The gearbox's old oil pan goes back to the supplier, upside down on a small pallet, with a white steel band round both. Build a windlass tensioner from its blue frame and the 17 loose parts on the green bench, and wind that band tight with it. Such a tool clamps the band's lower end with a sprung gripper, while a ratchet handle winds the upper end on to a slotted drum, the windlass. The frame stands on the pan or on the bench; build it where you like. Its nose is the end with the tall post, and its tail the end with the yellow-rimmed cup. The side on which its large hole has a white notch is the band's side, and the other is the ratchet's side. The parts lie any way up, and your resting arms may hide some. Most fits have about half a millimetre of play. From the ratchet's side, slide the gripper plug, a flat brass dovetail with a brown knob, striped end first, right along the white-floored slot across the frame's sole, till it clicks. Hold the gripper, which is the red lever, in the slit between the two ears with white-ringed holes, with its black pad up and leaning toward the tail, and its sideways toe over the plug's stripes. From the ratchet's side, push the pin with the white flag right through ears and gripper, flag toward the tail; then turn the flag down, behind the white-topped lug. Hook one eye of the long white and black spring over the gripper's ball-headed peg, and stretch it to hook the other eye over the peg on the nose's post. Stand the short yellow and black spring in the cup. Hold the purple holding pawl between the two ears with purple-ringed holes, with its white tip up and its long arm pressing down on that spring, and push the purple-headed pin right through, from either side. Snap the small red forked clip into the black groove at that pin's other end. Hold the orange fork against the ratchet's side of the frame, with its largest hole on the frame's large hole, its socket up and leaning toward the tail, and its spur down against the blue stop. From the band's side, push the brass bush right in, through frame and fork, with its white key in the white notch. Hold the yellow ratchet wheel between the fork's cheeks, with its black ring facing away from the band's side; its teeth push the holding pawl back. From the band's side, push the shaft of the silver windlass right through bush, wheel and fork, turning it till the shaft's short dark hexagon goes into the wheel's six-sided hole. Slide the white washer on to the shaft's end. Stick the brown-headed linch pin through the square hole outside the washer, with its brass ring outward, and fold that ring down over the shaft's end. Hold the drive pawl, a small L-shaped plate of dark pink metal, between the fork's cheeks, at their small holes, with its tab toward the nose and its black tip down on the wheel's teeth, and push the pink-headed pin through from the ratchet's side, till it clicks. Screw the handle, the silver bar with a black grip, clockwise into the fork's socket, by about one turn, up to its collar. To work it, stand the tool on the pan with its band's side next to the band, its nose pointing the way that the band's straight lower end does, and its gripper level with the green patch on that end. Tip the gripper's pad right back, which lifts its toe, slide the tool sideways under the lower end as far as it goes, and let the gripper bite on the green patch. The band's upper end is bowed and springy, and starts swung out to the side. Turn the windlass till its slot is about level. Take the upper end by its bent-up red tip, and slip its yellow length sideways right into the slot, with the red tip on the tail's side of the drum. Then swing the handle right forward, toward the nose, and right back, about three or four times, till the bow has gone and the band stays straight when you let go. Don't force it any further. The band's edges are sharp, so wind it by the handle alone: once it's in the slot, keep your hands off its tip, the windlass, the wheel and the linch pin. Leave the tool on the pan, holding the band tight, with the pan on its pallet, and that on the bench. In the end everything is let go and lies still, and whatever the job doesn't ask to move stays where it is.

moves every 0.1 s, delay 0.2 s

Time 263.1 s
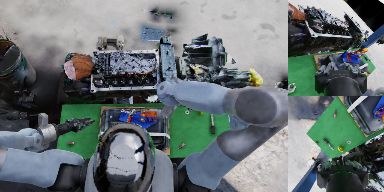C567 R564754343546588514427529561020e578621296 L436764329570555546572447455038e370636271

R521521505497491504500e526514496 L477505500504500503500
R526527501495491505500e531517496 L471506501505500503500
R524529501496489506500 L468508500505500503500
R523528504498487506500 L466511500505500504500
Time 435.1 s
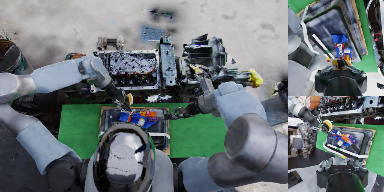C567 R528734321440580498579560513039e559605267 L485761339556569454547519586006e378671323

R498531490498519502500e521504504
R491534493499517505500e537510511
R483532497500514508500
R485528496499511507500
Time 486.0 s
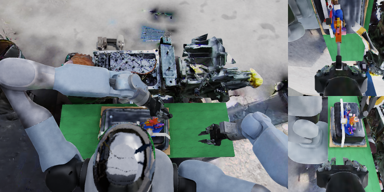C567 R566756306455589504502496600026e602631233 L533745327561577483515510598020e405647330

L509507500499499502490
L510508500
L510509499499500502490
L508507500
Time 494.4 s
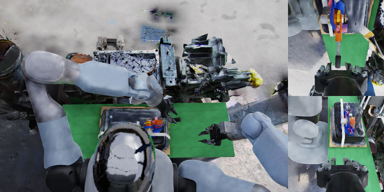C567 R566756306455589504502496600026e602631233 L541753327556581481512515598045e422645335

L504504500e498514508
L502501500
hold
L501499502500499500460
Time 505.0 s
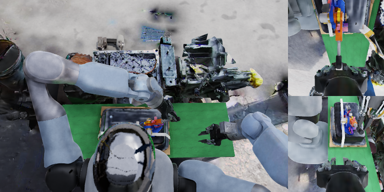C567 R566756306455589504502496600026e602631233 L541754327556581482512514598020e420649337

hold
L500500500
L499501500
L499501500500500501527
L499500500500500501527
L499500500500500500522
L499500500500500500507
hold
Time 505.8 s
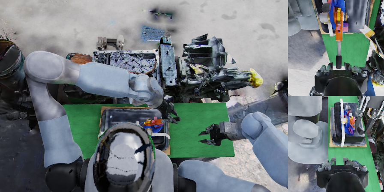C567 R566756306455589504502496600026e602631233 L542754326556581481512514598044e420649337

hold
L498501500
L494495501
L490489503
L484480506
L481475507
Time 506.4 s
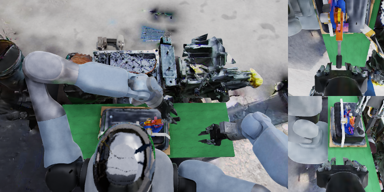C567 R566756306455589504502496600026e602631233 L540752327556580481512515598045e417648336

L476472508
L471473509
L467478509e473479473
L466483509e476480472
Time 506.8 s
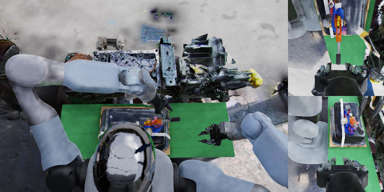C567 R566756306455589504502496600026e602631233 L531741329557580481512515598045e408643329

L475491507
L475493506
L468494505
L474495506e484492481
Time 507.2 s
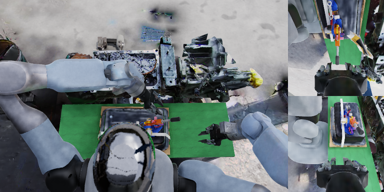C567 R566756306455589504502496600026e602631233 L520736332557580481512514598045e399638320

L475497504e487491481
L472498504
L473498505
L485499502
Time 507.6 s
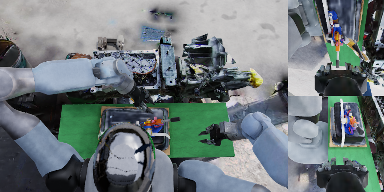C567 R566756306455589504502496600026e602631233 L509734334556580481512514598045e392637314

L488500501
L486501501e495496491
L486501502e495495490
L488501502
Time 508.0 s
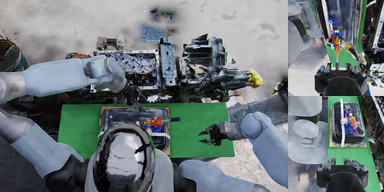C567 R566756306455589504502496600026e602631233 L504733335557580481512515598045e387638310

L490501501
L491500501
L491500500
L492500501
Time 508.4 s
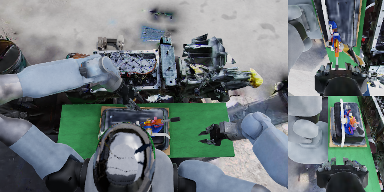C567 R566756306455589504502496600026e602631233 L500733335556581481512514598045e385637308

L493501500
L496501500
L498501499
hold
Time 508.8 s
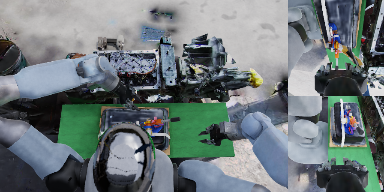C567 R566756306455589504502496600026e602631233 L498733336556580482512514598045e384638307

hold
hold
hold
hold
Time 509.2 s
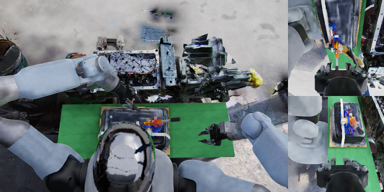C567 R566756306455589504502496600026e602631233 L497733336556580481512514598045e384638306

hold
hold
hold
hold
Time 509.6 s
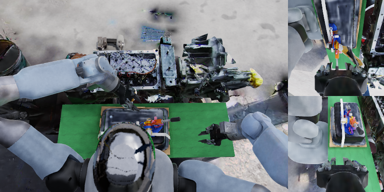C567 R566756306455589504502496600026e602631233 L497734335556581481512514598045e384638306

hold
hold
hold
hold
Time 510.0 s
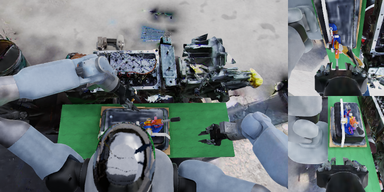C567 R566756306455589504502496600026e602631233 L497734335556581482512514598045e384638306

done
